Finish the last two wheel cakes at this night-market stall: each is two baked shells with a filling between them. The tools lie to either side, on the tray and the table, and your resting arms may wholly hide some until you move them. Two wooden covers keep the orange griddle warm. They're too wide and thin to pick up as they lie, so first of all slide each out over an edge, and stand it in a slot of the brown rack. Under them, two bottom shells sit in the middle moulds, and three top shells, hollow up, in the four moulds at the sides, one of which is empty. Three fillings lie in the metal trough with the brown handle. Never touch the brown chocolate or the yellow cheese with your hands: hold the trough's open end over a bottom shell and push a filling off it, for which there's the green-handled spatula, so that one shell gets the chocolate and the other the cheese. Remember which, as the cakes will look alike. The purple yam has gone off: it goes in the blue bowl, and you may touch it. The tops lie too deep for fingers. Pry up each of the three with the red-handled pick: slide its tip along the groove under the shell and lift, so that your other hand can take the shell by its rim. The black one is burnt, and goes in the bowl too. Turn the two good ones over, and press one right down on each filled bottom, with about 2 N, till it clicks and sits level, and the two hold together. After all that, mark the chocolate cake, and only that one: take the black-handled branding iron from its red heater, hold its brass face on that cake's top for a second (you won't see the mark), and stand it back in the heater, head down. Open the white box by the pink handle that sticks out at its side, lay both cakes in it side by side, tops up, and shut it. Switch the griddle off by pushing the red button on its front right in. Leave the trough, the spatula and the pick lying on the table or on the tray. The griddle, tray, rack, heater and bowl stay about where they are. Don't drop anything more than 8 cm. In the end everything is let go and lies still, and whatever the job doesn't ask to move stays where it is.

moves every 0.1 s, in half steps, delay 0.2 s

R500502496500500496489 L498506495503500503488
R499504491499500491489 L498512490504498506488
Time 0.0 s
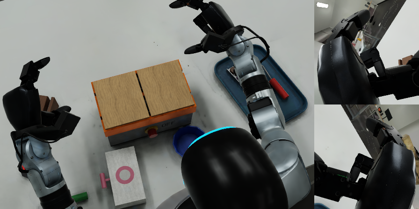C565 R512693391414550503469443576096e559695331 L446683347547548574530570435095e458702273

R498506484500498480472 L494522482511496511469
R498508480500498474476 L491528479513494514474
R496510474502498470464 L494536474517494520462
R496510472501498468474 L499540471520492524472
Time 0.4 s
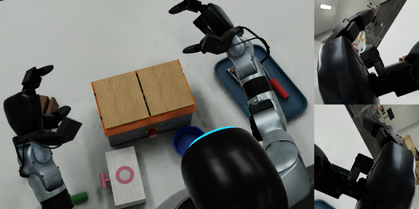C565 R512694389417556502465445576078e561696330 L446686345545548576527573438076e459704270

R497510471501498466465 L523562466530490532474
R498512469500498463474 L542582463537486542484
R498514464500498459466 L554576471531490539492
R497516460501498452476 L553562481524494532500
